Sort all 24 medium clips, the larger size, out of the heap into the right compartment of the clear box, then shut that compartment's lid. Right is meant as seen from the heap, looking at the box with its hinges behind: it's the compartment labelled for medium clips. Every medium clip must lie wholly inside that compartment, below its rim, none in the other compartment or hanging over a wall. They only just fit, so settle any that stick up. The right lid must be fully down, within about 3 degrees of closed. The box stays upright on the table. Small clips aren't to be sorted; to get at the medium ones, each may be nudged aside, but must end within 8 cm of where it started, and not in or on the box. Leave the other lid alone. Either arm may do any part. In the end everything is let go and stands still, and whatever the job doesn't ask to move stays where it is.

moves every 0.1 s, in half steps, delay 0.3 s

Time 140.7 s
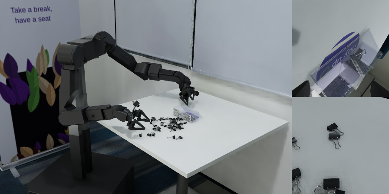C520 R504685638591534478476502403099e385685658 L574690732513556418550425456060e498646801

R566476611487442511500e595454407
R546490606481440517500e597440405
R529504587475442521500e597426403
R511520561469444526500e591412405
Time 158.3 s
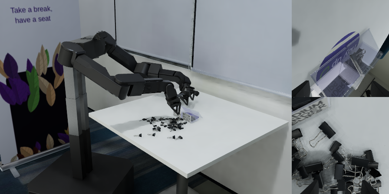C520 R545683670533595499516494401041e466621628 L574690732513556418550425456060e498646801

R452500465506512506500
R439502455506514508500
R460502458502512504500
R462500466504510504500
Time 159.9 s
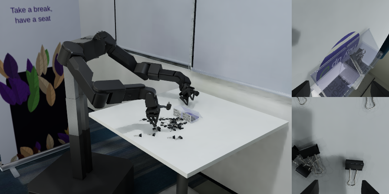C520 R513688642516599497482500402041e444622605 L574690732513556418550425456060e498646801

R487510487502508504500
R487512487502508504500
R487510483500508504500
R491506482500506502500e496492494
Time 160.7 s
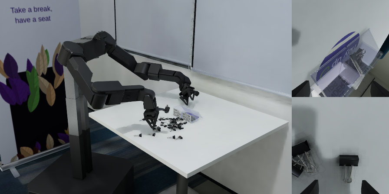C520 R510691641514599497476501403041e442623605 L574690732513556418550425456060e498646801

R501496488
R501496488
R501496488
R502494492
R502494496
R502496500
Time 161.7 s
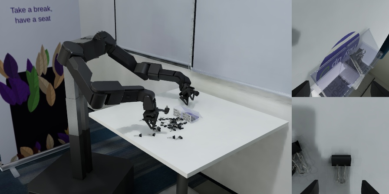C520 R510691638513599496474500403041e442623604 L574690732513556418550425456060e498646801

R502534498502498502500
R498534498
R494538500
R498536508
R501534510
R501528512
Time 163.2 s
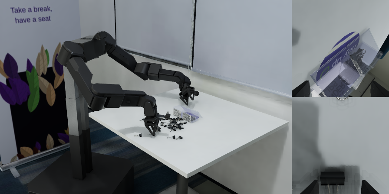C520 R511699636513599496474500403041e442626606 L574690732513556418550425456060e498646801

R502510500
R502512500
R500512500
R500510500
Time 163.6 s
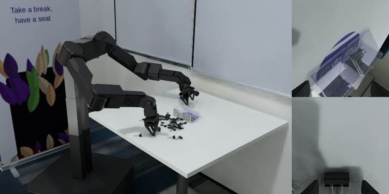C520 R511700637513599496475500403041e442627606 L574690732513556418550425456060e498646801

R500510500
R500506502
hold
R500500502500498500479
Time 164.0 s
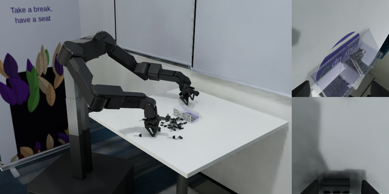C520 R511702637513599496475500403041e442628607 L574690732513556418550425456060e498646801

R500500500500498500479
R500500500498500500490
hold
hold
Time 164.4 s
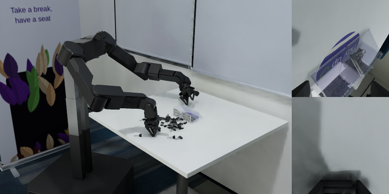C520 R511703637513599497475500403023e442628607 L574690732513556418550425456060e498646801

hold
R500488500500500500506
R498476500
R515452519504492496500
R536428536507484490500
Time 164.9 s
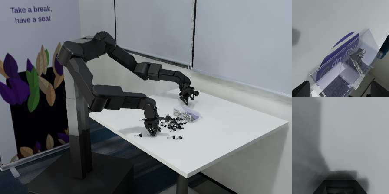C520 R511703637513599497475500403023e443628607 L574690732513556418550425456060e498646801

R554434541509482483500
R559456549511480483500
R555478555511482489500
R538488530506492494500
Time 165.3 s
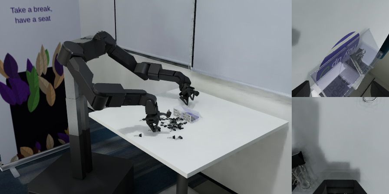C520 R514696641515599500481503402023e444626607 L574690732513556418550425456060e498646801

R541482522506492492500
R552476529507486488500
R564472539507486486500
R544478532505490490500
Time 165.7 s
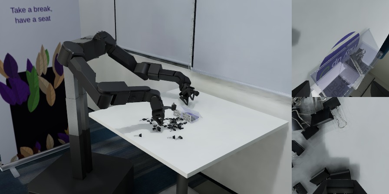C520 R523692652521597511496512401023e449625611 L574690732513556418550425456060e498646801

R542480528505492490500
R550478529507488488500
R562476535507488486500
R546476528505492490500
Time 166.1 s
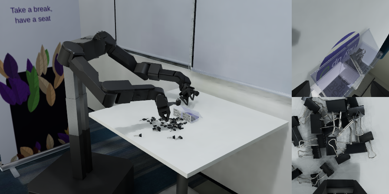C520 R532689660527595518508516402023e454625615 L574690732513556418550425456060e498646801

R541478526503492490500
R552478529505488486500
R562476537505488484500
R544478528503492490500
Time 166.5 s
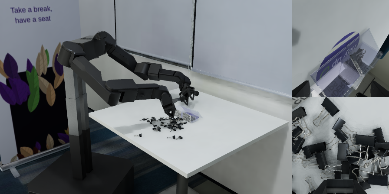C520 R540687668533591525519520404023e459625621 L574690732513556418550425456060e498646801

R543478522503492490500
R549480521503492486500
R553480521503494486500
R544478530503490488500
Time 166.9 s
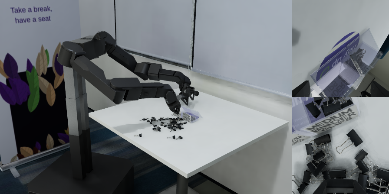C520 R548684676537587532529522407023e463625626 L574690732513556418550425456060e498646801

R537488516499496490500
R532494504500500492500
R524498505
R522498505500500496500
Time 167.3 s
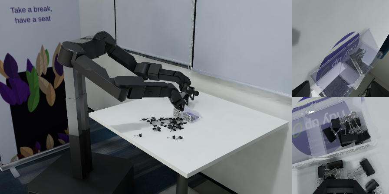C520 R557682683542583538538522410023e468624632 L574690732513556418550425456060e498646801

R520494505
R518494501498498496500
R518494501
R520494501498500496500
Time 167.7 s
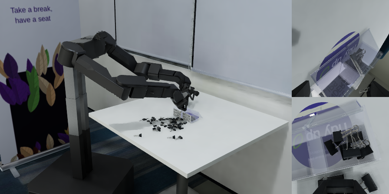C520 R560683685543581539539522411023e470624636 L574690732513556418550425456060e498646801

R516494501
R510492497
R508492494
R508492492
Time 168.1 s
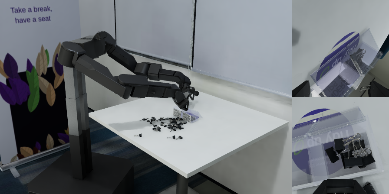C520 R562683687544580540541522411023e472623639 L574690732513556418550425456060e498646801

R506492492
R506490496
R504492498
R502496498
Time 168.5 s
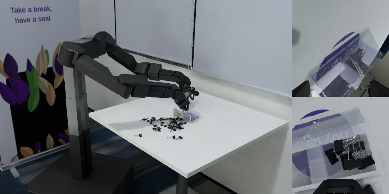C520 R563683687544580540541522411023e472623639 L574690732513556418550425456060e499646801

hold
hold
hold
R509506516506510504500
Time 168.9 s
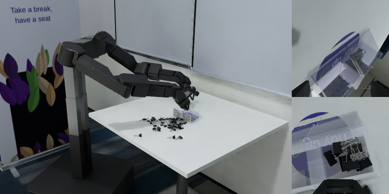C520 R563682686545580540541521411023e473623641 L574690732513556418550425456060e499646801

R518512531515522511500
R517516551521528515500
R519514553519528515500
R506520530513516509500
R498520506506506506500
R494516492
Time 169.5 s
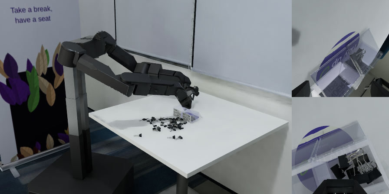C520 R568682692547580538526529408024e475623646 L574690732513556418550425456060e499646801

R497512488
R496510494
R496512492
R496518494
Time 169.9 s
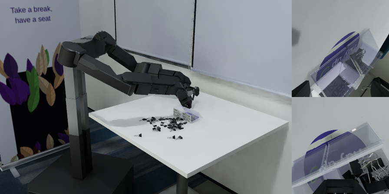C520 R568683696546580539522532408023e476624650 L574690732513556418550425456060e499646801

R500524496
R502524498
R502524504
R501518516
